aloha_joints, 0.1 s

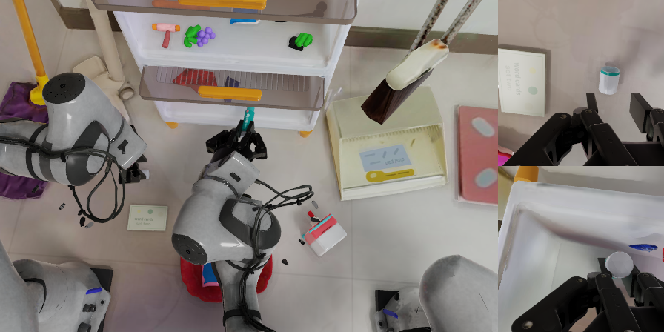R joints -34 -76 108 -139 22 160 69, 379 17 137, 87 -20 -45, 13 97 -19, 20. L joints -51 -8 32 -170 -11 163 72, 293 261 59, -4 -12 -99, 99 14 -6, 41. Camera -2 -17 973, 33 2 -94, 7 -100 0
[-0.891, -0.138, 0.559, -2.971, -0.199, 2.843, 1.261, 0.46, -0.591, -1.335, 1.888, -2.426, 0.379, 2.788, 1.196, 0.22]

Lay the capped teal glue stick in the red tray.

[-1.047, 0.064, 0.552, -2.926, -0.706, 2.963, 1.670, 0.50, -0.596, -1.344, 1.892, -2.416, 0.382, 2.787, 1.192, 0.00]
